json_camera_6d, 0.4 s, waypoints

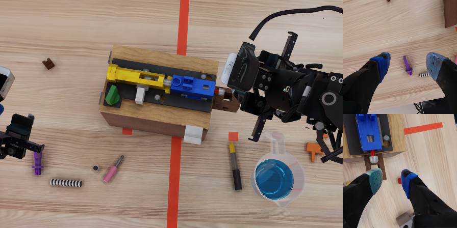R 112 -57 672, -43 -22 87, 34 -94 -7, 24. L -252 3 658, 12 -24 96, 95 32 -4, 46. Camera 819, 0 -24 -97
{"right": {"position": [0.112, -0.057, 0.672], "rotation": [-0.835, -0.268, -0.480, 0.341, -0.938, -0.069], "gripper": 0.024}, "left": {"position": [-0.252, 0.003, 0.658], "rotation": [0.298, -0.917, -0.266, 0.947, 0.318, -0.036], "gripper": 0.046}}

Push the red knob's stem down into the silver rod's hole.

{"right": {"position": [0.126, -0.089, 0.702], "rotation": [-0.603, -0.630, -0.490, 0.709, -0.705, 0.034], "gripper": 0.025}, "left": {"position": [-0.252, 0.002, 0.657], "rotation": [0.299, -0.916, -0.267, 0.947, 0.319, -0.036], "gripper": 0.047}}
